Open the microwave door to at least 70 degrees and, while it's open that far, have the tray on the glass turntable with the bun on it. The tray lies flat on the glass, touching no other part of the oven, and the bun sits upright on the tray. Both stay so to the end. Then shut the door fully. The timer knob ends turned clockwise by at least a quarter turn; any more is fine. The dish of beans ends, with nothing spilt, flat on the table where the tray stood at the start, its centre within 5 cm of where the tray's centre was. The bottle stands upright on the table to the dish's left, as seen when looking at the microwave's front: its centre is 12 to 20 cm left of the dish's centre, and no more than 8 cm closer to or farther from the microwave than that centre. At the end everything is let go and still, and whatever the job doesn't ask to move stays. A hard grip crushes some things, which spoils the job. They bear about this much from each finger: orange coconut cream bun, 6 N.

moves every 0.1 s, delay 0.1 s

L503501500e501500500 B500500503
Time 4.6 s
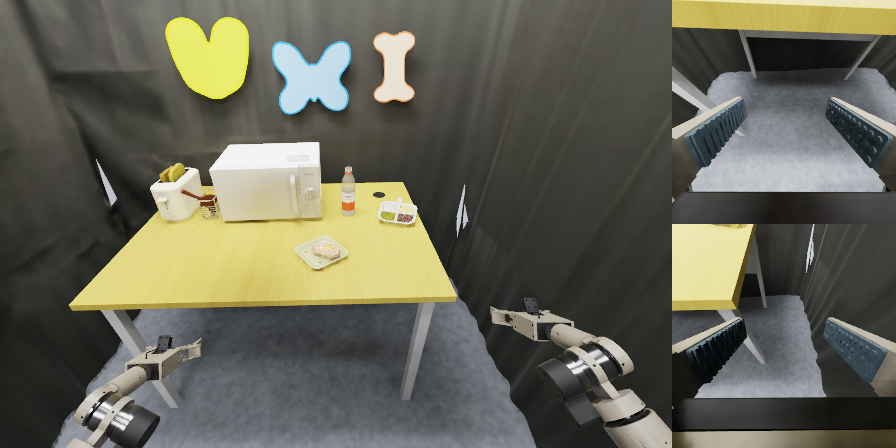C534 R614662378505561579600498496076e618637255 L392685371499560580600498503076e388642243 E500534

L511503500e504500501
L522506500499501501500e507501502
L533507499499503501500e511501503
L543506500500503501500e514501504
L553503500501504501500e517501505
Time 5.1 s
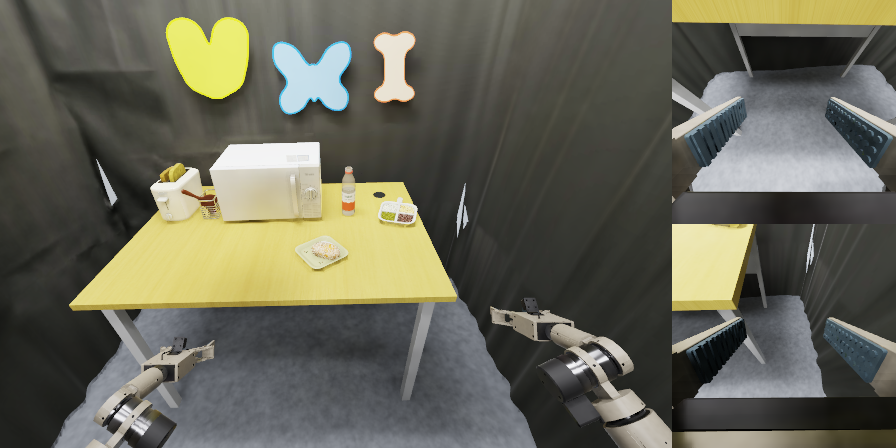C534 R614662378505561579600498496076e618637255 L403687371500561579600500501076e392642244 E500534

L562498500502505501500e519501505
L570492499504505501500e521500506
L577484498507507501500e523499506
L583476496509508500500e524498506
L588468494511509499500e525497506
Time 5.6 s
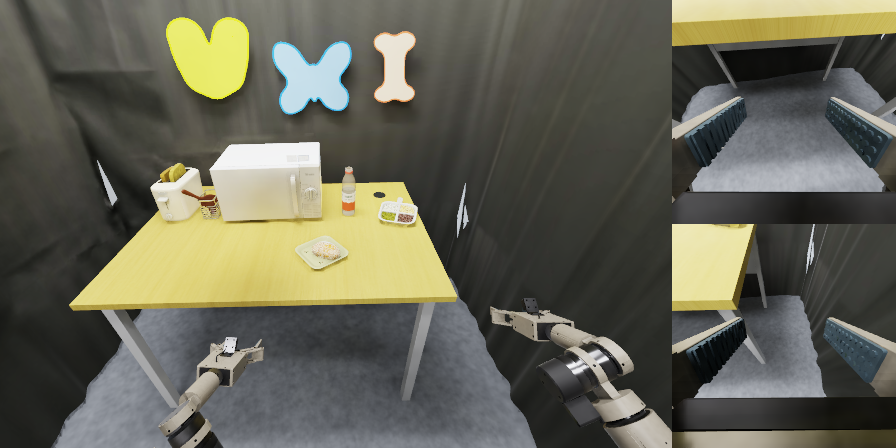C534 R614662378505561579600498496076e618637255 L439682370507554584600502490076e403642247 E500534

L590459490513510498500e525496506
L589452485514510497500e525495506
L587446480515510496500e525495506
L583444476515511495500e523494505
L576444472515511494500e521494504
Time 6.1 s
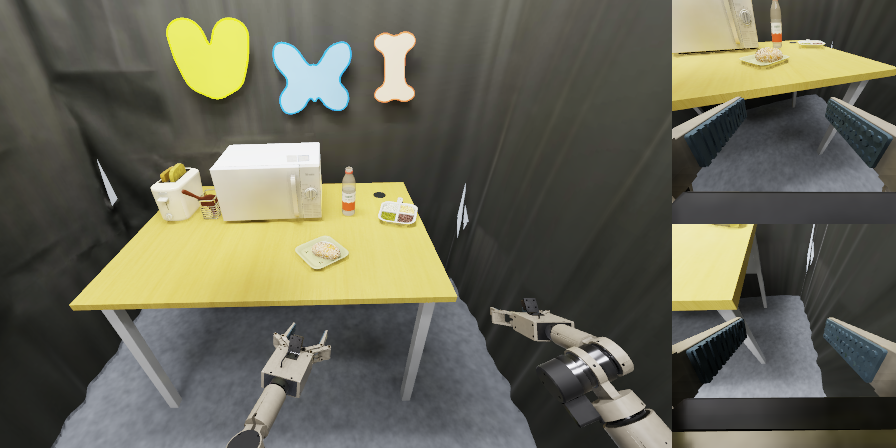C534 R614662378505561579600498496076e618637255 L487657362526529592596502473076e415640250 E500534

L566446470514510494500e519494504
L556452470512509494500e516494503
L544460473510508495500e513495503
L531471480508506496500e509496502
L518484488504503498500e506498501
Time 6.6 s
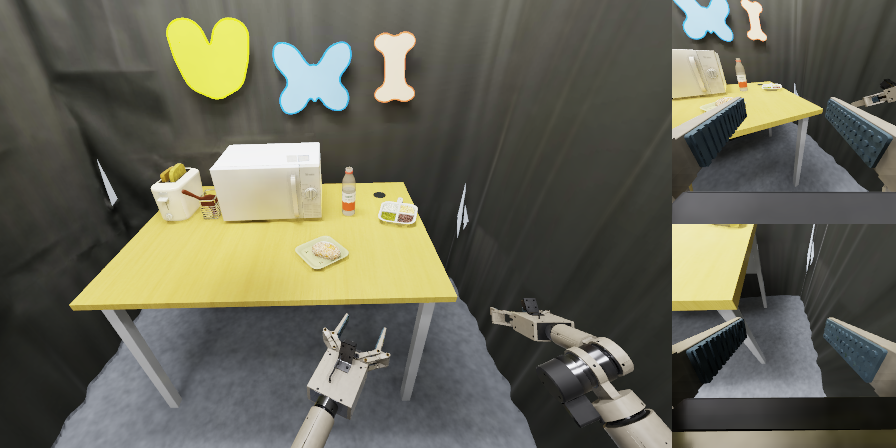C534 R614662378505561579600498496076e618637255 L517631347543505590590500457076e424637251 E500534

L506494495e503499501
L501498499
hold
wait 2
R508501496500500498500e504500496
R528504487500501491500e513501486
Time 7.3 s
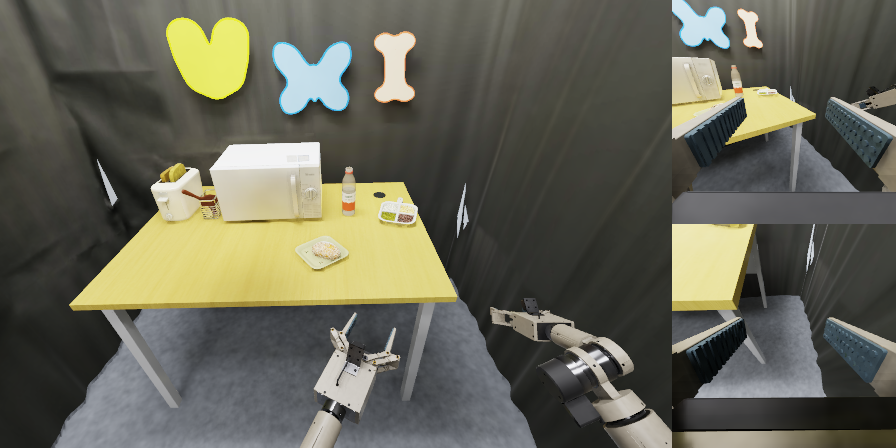C534 R615662377505561579600497496076e620637253 L520629345545502589589500455076e425636252 E500534

R551506474499502482500e526501473
R568503461499501473500e538497461
R575495451498498467500e547491450
R570486444497494463500e552482443
R557476442496490460500e555470440
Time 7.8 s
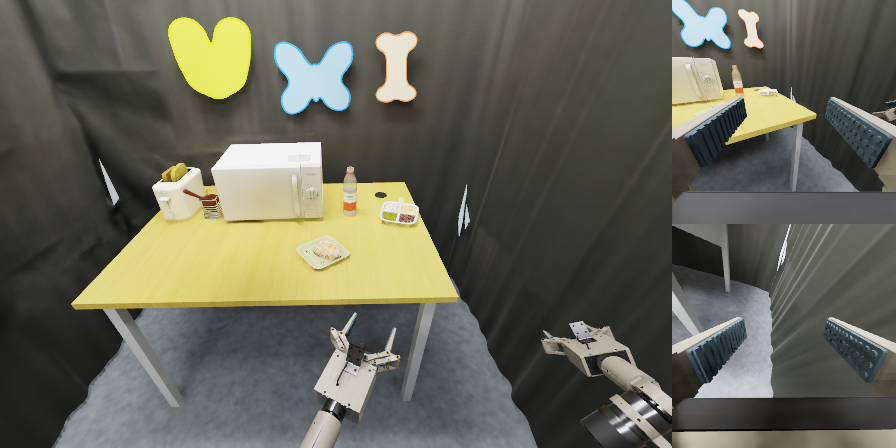C534 R646661359531554579588453497076e637633236 L520628345545502589589500455076e425636252 E500534

R537470444495485459500e555457443
R514466450494480460500e553446450
R492468455493476464500e548438461
R474474460493474469500e542435473
R462481463493474474500e535436485
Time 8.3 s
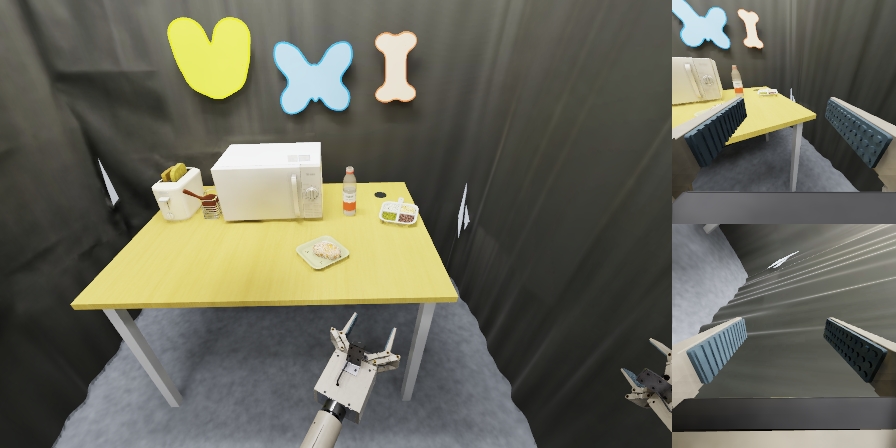C534 R655643332534535587531408525076e663609210 L520628345545502589589500455076e425636252 E500534

R457488466493475480500e527443495
R459493471493478485500e520452502
R467496477495484490500e513465505
R480498486497490495500e507479504
R493500495498496498500e503491502
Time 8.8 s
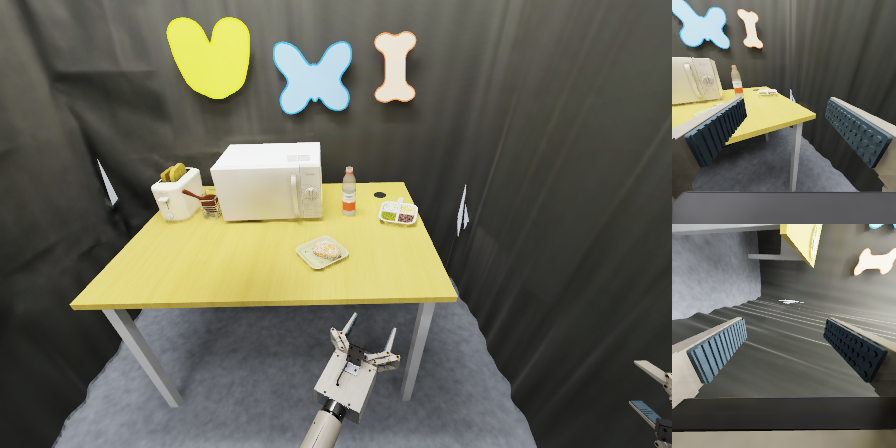C534 R635637317509537592490408538076e675584208 L520628345545502589589500455076e425636252 E500534

hold
hold
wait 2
R501499500e500499501
R502498501e502494503
R503497503500499500500e505488506
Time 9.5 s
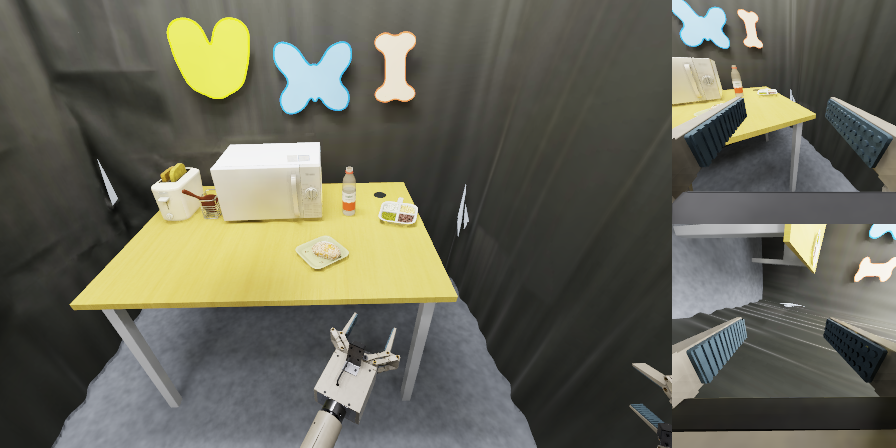C534 R635637316508538592488409539076e677580209 L520628345545502589589500455076e425636252 E500534

R505495504499497499500e507480509
R507493505499496498500e508473513
R507492506498496498500e508469517
R505491508498496498500e507464521
R503489510497495499500e506460526
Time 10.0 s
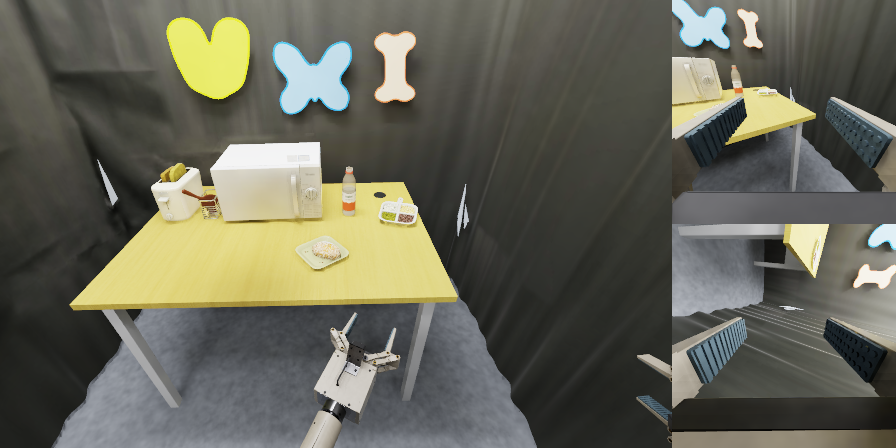C534 R638634319503540591484410540076e680567216 L520629345545502589589500455076e425636252 E500534

R501487512497493498500e503454528
R498488512496493498500e499453533
R493488513495493498500e494451537
R489487515495492498500e488450540
R482492513493491499500e482451543
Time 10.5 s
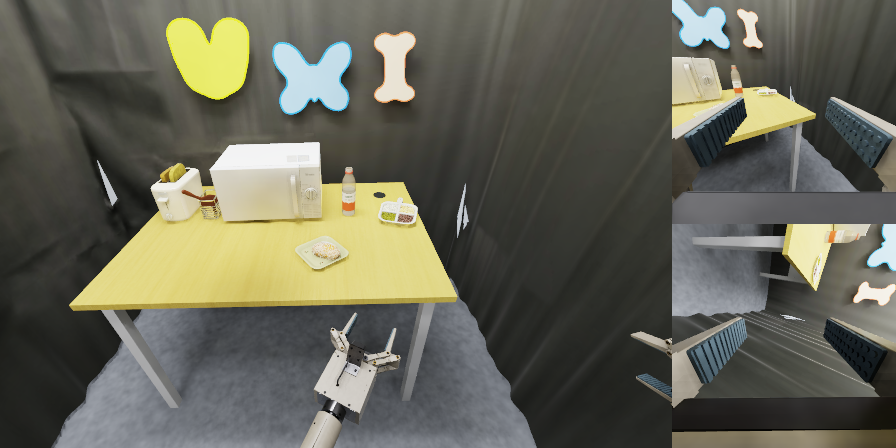C534 R636628325493547588477414545076e679544233 L520629345545502589589500455076e425636252 E500534

R478492513493491498500e475453544
R472495512492491498500e469456546
R467499510491491498500e462459547
R463502506490491498500e456463546
R459506502489491498500e451468543
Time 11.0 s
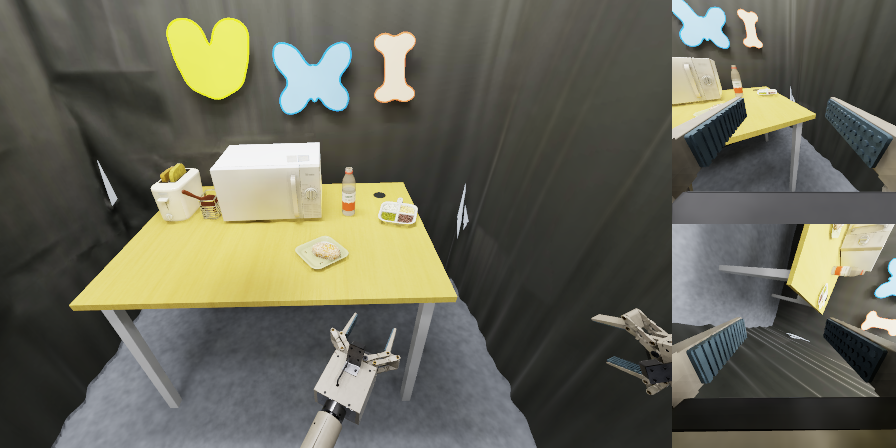C534 R622625331481560577468422553076e663520257 L520628345545502589589500455076e425636252 E500534

R456509499489491498500e447474541
R455513494488492498500e443480539
R455517489488493497500e441485535
R455519484488493497500e440491530
R457521479488493497500e440495525
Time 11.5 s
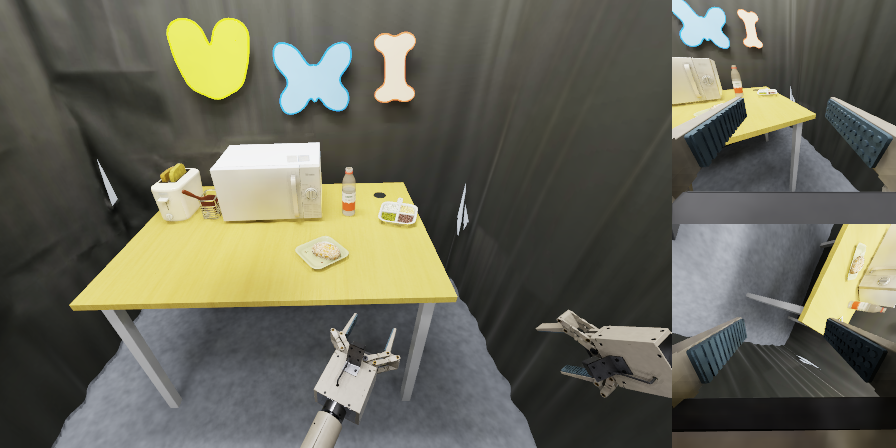C534 R599632328474577559457436564076e634509277 L520629345545502589589500455076e425636252 E500534

R460522476489493496500e442499520
R463523473489494496500e445503516
R467522472490495496500e448505511
R471521471491496496500e452506507
R476519471491497497500e457507504
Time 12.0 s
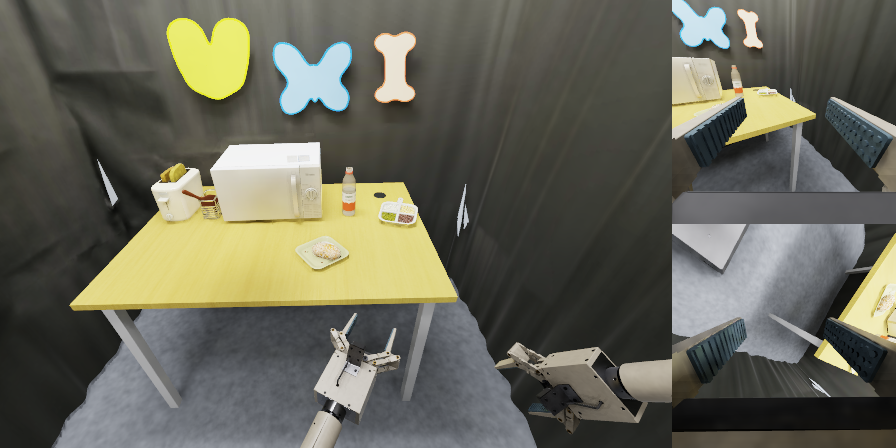C534 R579644315475588540447453570076e605509286 L520629345545502589589500455076e425636252 E500534

R480517473492497497500e463507501
R484514476494497497500e469507500
R488511480495498498500e476506499
R492508485496498498500e483505499
R495505491e490503500
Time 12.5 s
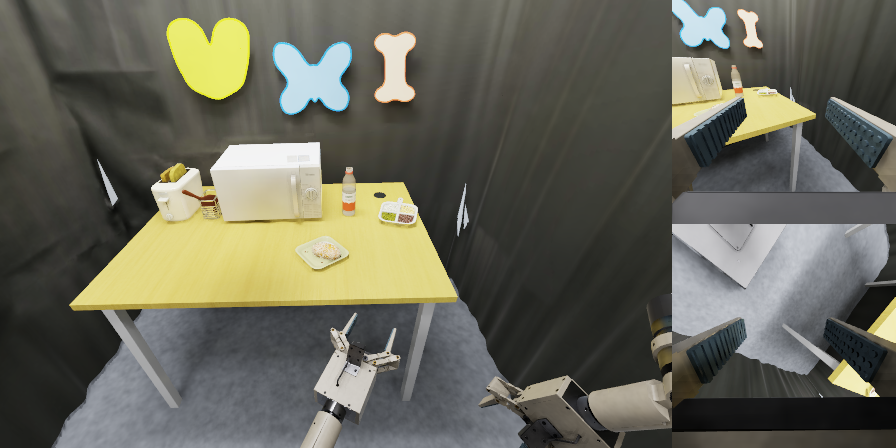C534 R571651303478594528441465573076e588512287 L520628345545502589589500455076e425636252 E500534

R497502497e496502501
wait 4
B504503500
B509505499
B513508499
B516510499
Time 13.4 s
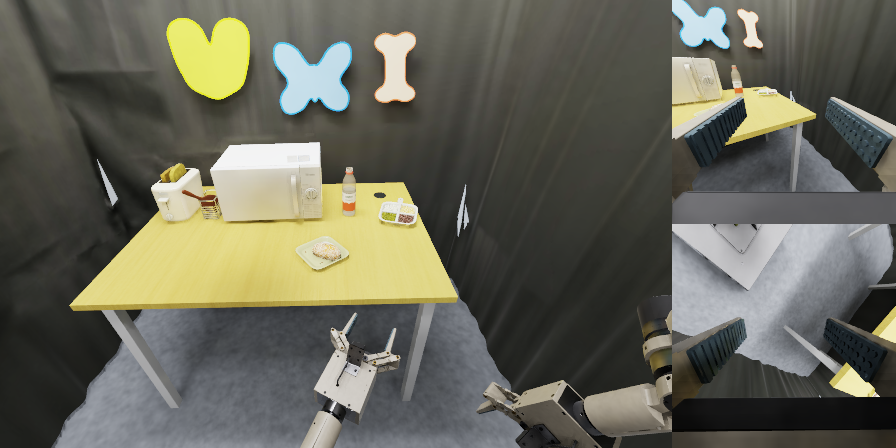C534 R570652302478594526441466573076e586513287 L520628346545502589589500455076e425636252 E500534

B517511499
B517511499
B517511499
B517510499
B517510500
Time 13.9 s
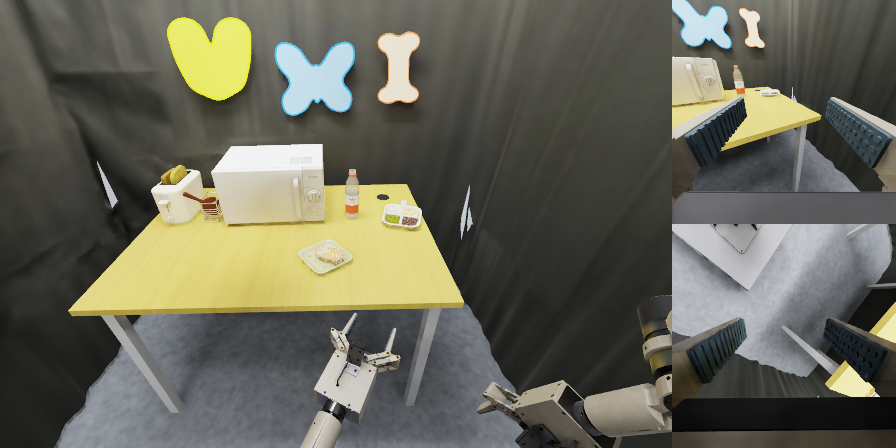C534 R568651306478594526440466572076e585512291 L518628348544502590590500456076e424636254 E500534

B518510499
B518511499
B518511499
B518511499
B517511499
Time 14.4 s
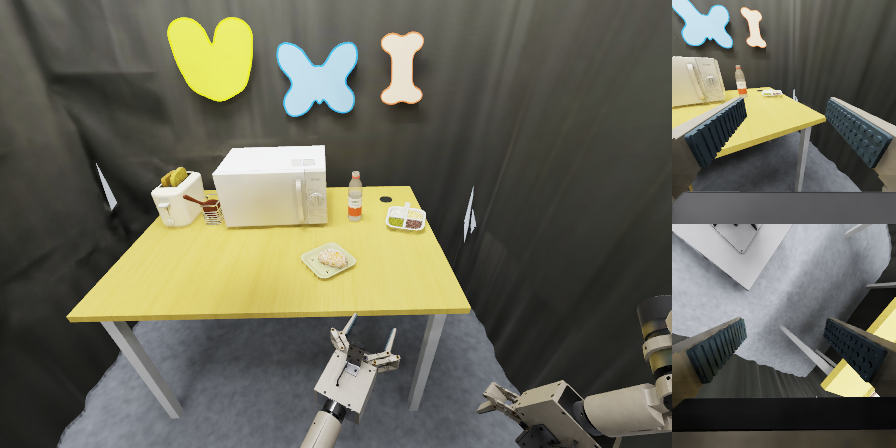C534 R569656309478594526441466573076e585516294 L520632352545502589589500455076e424640259 E500534

B517511499
B517511499
B517511499
B518510499
B518510499
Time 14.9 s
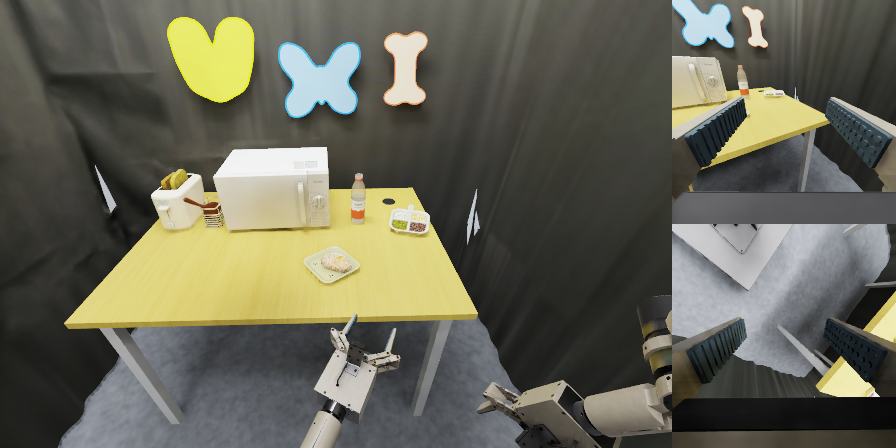C533 R568649307479594527441466573076e585510291 L519626351546502589589500454076e423634258 E500534

B518510499
B517511499
B517511499
B517511499
B517511499
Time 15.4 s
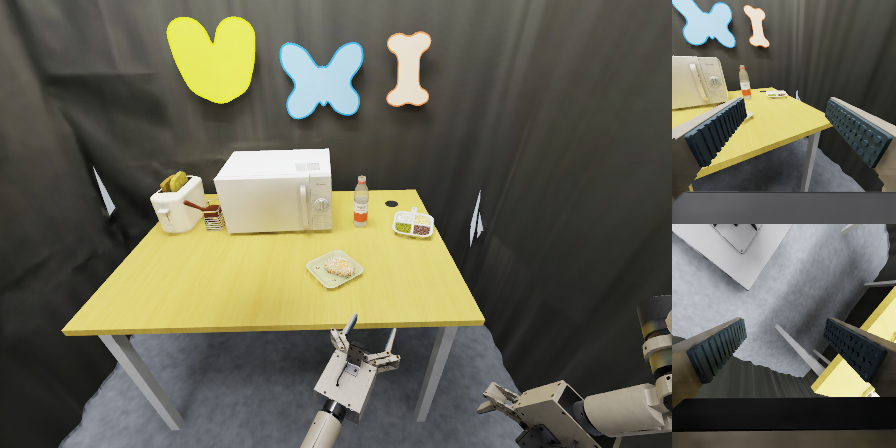C534 R569650307478594526441466573076e585511292 L519627351545502589589500455076e424635258 E500534

B517511498
B517511498
B518510499
B518510499
B518510499
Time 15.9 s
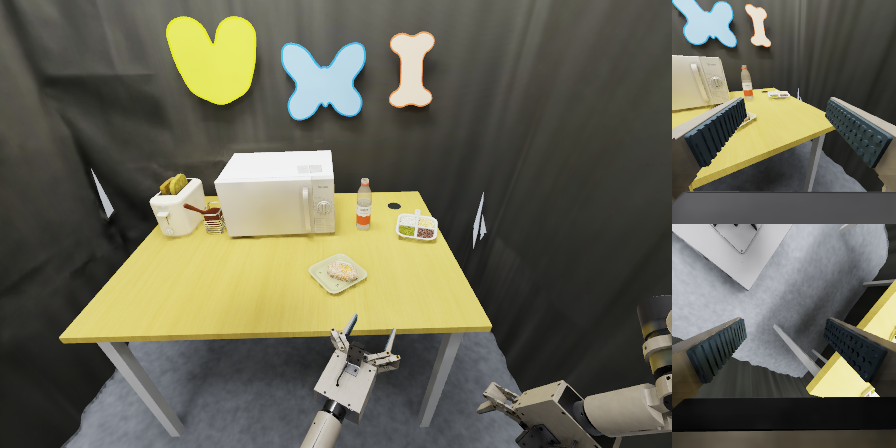C533 R567650306478594526441466573076e584511291 L518627350545502589589500455076e423635256 E500534

B518511499
B517511499
B517511499
B517511498
B517511498
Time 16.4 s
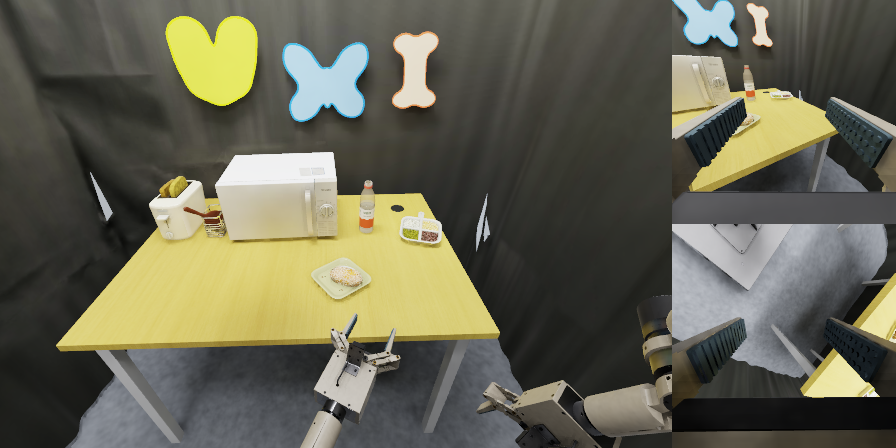C534 R568650307478594526440466573076e584511292 L518626350545502590590500455076e423634257 E500534

B517511499
B517511499
B517510499
B518510499
B518510499
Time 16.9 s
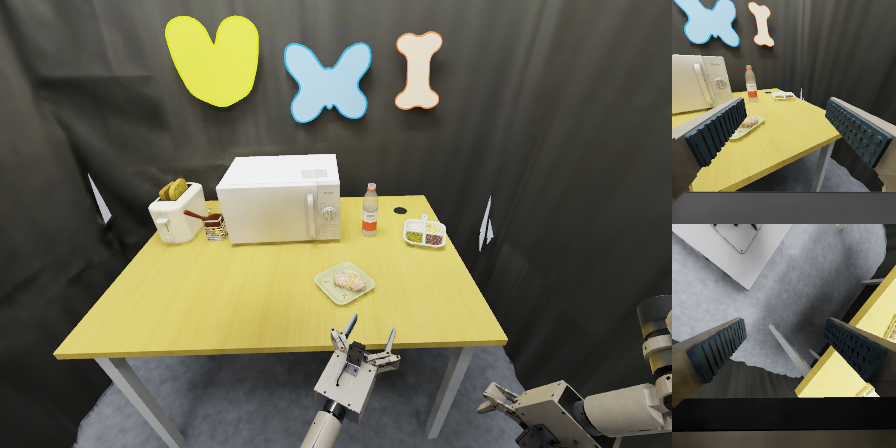C534 R571651308478594526440466572076e587512293 L521628351544502590590500456076e427636256 E500534

B518511499
B518511498
B517511498
B517511499
B517511499
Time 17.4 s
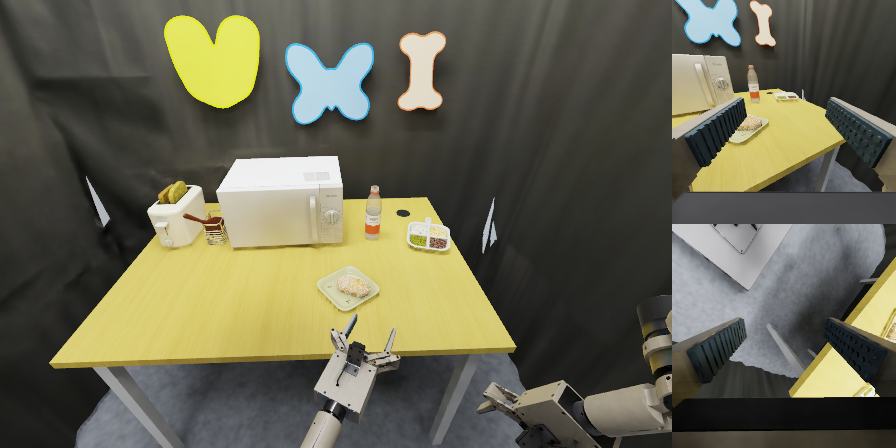C534 R570652305478594526440466572076e587513291 L520629348544502590590500456076e426637254 E500534

B517511499
B517511499
B518510499
B518510499
B518510499
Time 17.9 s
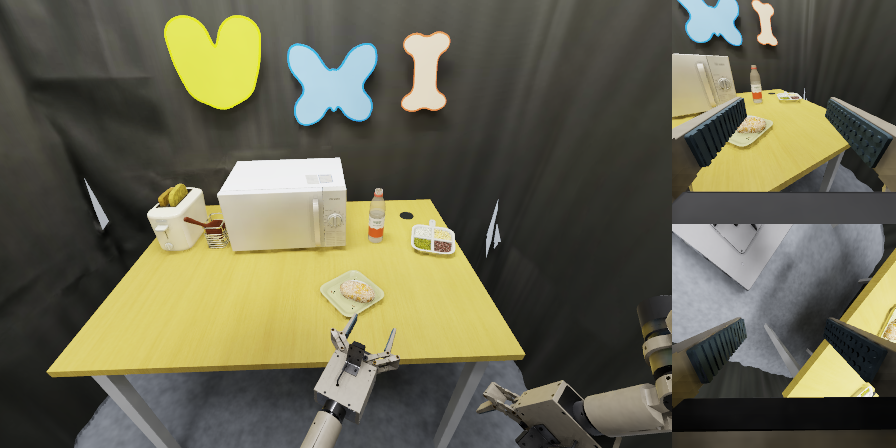C534 R568652305478594526440466572076e584513290 L518629349544502590590500456076e423636255 E500534

B517511499
B517511499
B517511498
B517511498
B517511499
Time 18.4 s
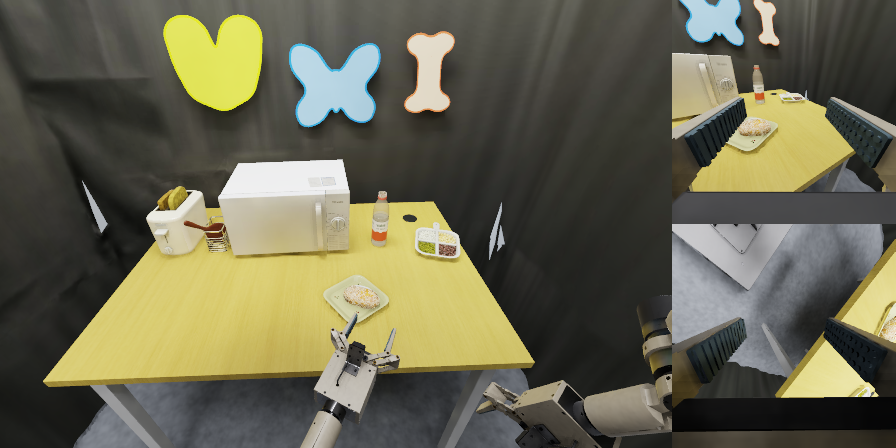C535 R567652304478594526441466573076e584513289 L518629348545502589589500455076e422637255 E500534

B518511499
B518510499
B518510499
B517510499
B517511499
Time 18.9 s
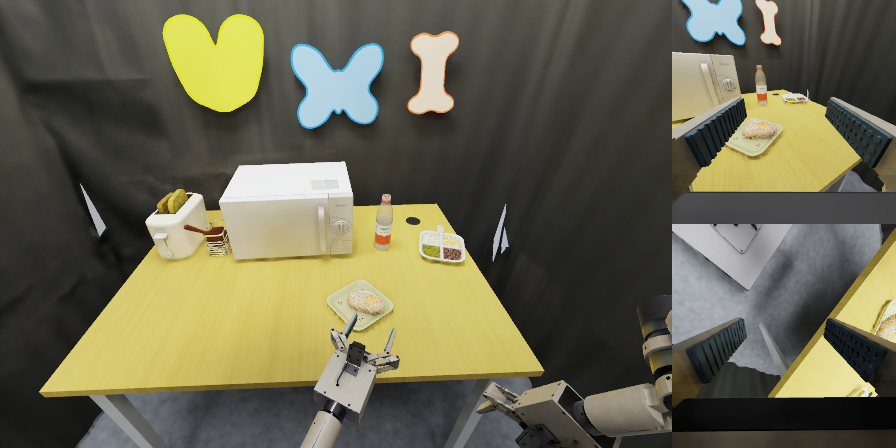C534 R572650306478594526440466573076e589510291 L522626349544502590590500456076e428634255 E500534

B517511498
B517511498
B518511499
B518511499
B518511499
